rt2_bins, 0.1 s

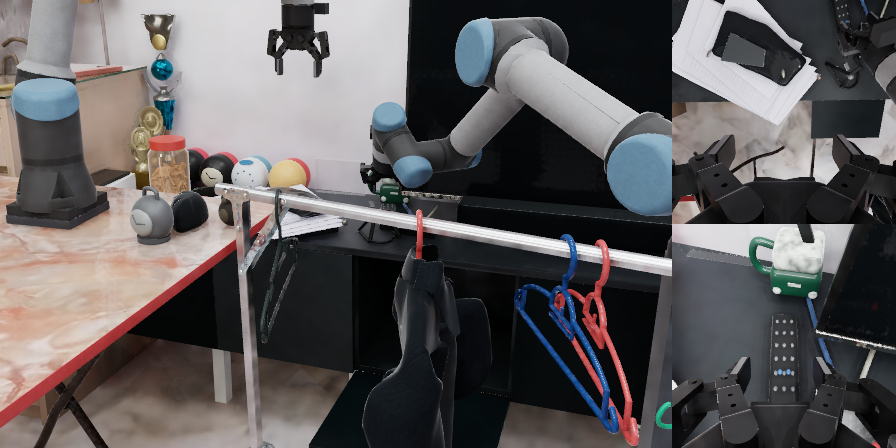R 619 68 664, 64 14 -76, 21 -98 0, 57. L 466 252 964, 0 1 -100, -9 -100 -1, 85. Camera -1286 -336 1213, 91 26 -32, 27 -96 0

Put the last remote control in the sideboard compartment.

0 128 128 128 128 128 128 85 128 128 128 128 128 128 0
